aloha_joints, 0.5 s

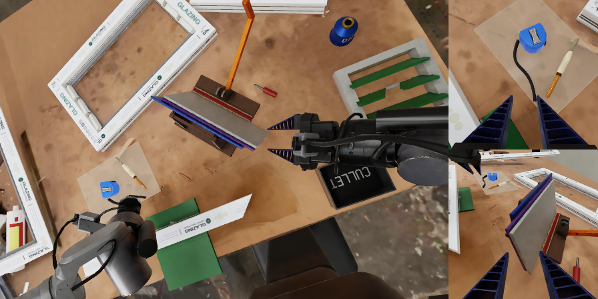R joints 0 -69 21 -131 -87 24 -140, 323 -100 134, 44 79 -42, 90 -41 16, 48. L joints -79 83 -101 -137 41 82 -55, 317 364 78, 37 45 -81, 82 -57 6, 37. Camera 258 -78 692, 16 17 -97, -39 -89 -22
[-1.378, 1.455, -1.758, -2.387, 0.715, 1.433, -0.957, 0.36, 0.006, -1.205, 0.375, -2.289, -1.526, 0.420, -2.437, 0.46]

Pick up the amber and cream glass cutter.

[-1.267, 1.452, -1.758, -2.333, 0.410, 1.334, -0.723, 0.36, 0.006, -1.205, 0.375, -2.289, -1.526, 0.420, -2.437, 0.46]
